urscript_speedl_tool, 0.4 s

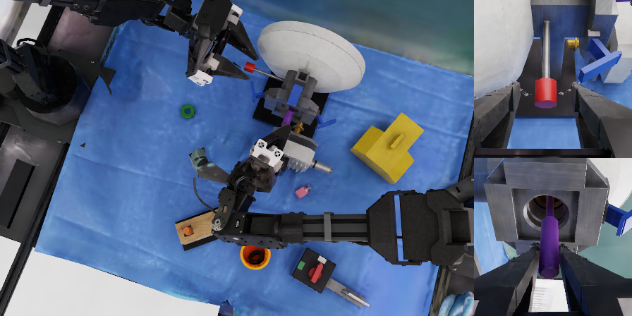R 89 744 204, 51 8 86, 3 -100 8, 13. L 24 747 333, 80 50 -32, -38 0 -93, 38. Camera 911, 0 98 20, 100 0 0

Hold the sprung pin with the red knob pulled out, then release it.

speedl(in_tool([0.000, -0.001, 0.001, 0.00, 0.00, 0.00]), a=5) # right
rq_move(255) # right
speedl(in_tool([-0.001, 0.000, 0.002, 0.00, -0.01, -0.01]), a=5) # left
rq_move(116) # left
